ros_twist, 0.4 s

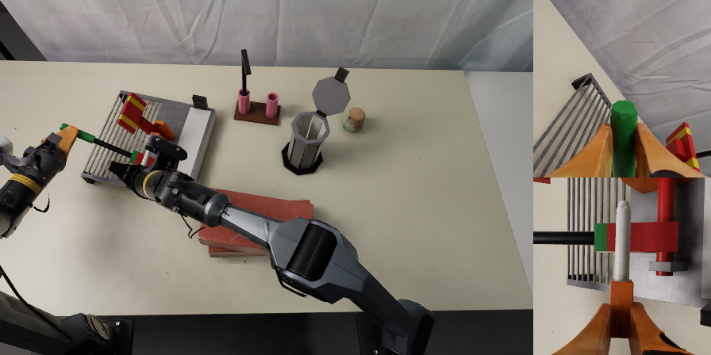R 331 234 111, 44 51 -74, -19 -75 -63, 15. L 421 381 151, 93 -30 -22, 5 -49 87, 19. Camera 0 1 847, 41 -6 -91, -3 -100 5

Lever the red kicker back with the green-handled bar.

right_twist: {linear: {x: 0.028, y: -0.004, z: -0.002}, angular: {x: 0.00, y: 0.00, z: 0.00}}
right_gripper: {position: 0.000}
left_twist: {linear: {x: 0.000, y: 0.000, z: -0.001}, angular: {x: 0.00, y: 0.00, z: 0.00}}
left_gripper: {position: 0.000}
